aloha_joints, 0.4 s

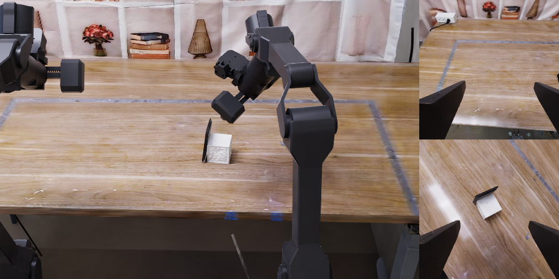R joints 9 105 97 -52 -14 -43, 446 -137 186, 44 32 -84, 78 -60 18, 86. L joints 0 69 74 -44 0 0, 351 253 292, 78 1 -62, 1 -100 0, 86. Camera -656 -101 855, 82 2 -57, 2 -100 0
[0.001, 1.205, 1.300, -0.767, -0.009, -0.008, 1.00, 0.163, 1.839, 1.694, -0.904, -0.249, -0.746, 1.00]

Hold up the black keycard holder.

[0.001, 1.205, 1.300, -0.767, -0.009, -0.008, 1.00, 0.180, 1.933, 1.786, -0.941, -0.286, -0.850, 1.00]
